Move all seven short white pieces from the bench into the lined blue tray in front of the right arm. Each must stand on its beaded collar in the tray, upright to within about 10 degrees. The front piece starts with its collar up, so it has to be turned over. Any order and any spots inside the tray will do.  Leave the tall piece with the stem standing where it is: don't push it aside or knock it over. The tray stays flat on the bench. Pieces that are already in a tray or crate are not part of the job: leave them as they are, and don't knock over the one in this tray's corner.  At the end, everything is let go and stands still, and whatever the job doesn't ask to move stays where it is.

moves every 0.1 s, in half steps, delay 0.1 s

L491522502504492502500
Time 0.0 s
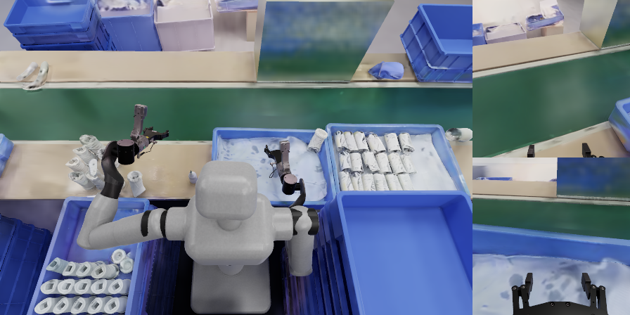C562 R555786420484531594599502516071e571772279 L419751419521559578597498476071e382740297

L481542503510482505500
L479580491514472507500e526532447
L479600484516464510500e535538436
L485626458516460513500
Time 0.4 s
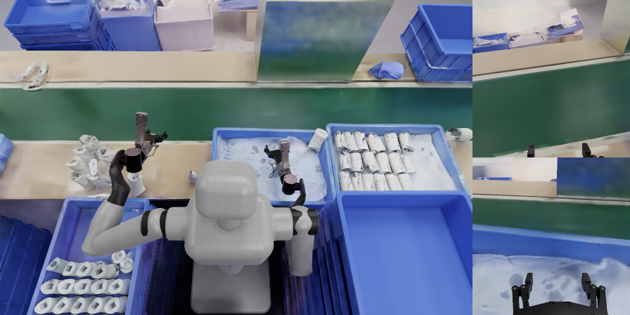C562 R555786420484531594599502516071e571772279 L413760420504551586600505493071e386745291

L493630443522458513500
L506626417519458513500
L511616404514458514500
L513576392509456514500
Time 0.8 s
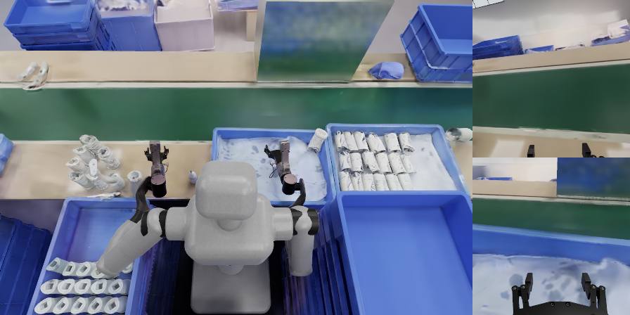C562 R555786420484531594599502516071e571772279 L409784406465531589593518531071e400755275

L514544383503452513500
L515494378499452511500
L519468374496452508500
L507452384494454505500e617514440
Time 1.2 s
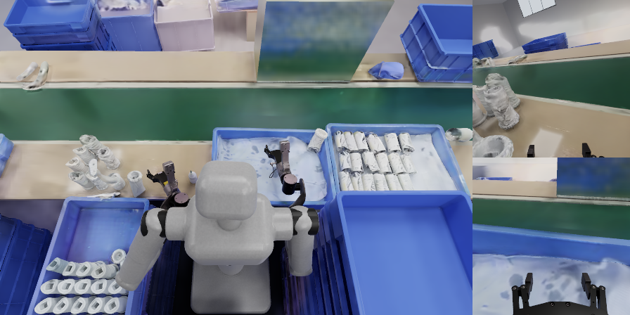C562 R555786420484531594599502516071e571772279 L410784381433524570574527562071e417761265

L499458396491456502500e624508442
L470480424494462500500
L457500455497474500500
L447514484497486503500e543500489
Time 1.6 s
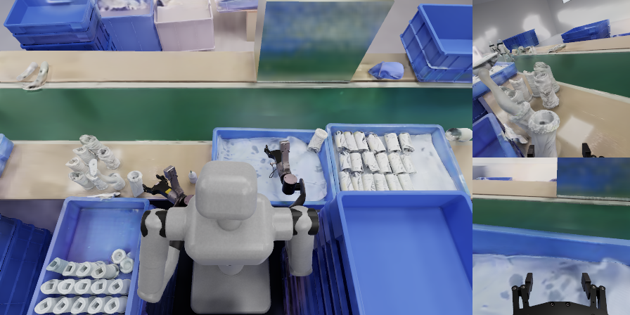C562 R555786420484531594599502516071e571772279 L407779366418525552558531576071e433762258

L449526501498492501500e546502493
L466522497497494500500
L487506498
hold
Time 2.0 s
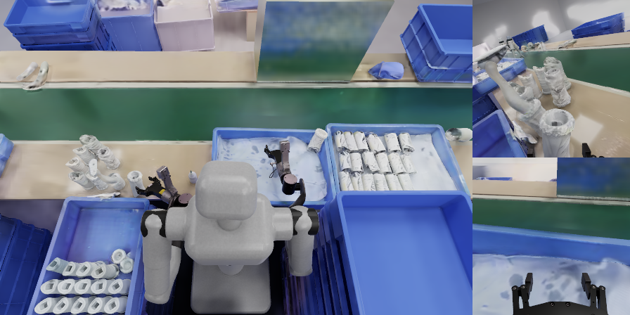C562 R555786420484531594599502516071e571772279 L399782366416525547553532578071e438762257

hold
hold
L487514506
L474526509503500497500
L459534514e509506508
